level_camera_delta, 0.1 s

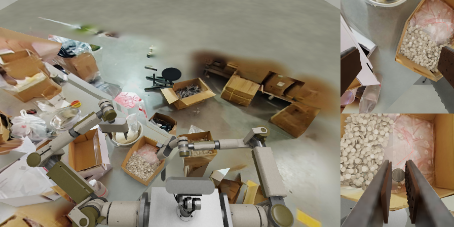R -57 1036 526, -48 86 18, 44 6 90, 13. L -292 886 550, 1 100 2, 100 -1 -1, 84. Camera 1197, 2 77 64, 100 -2 0

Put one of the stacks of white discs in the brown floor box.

R554504538499513498494 L500500500500500500500
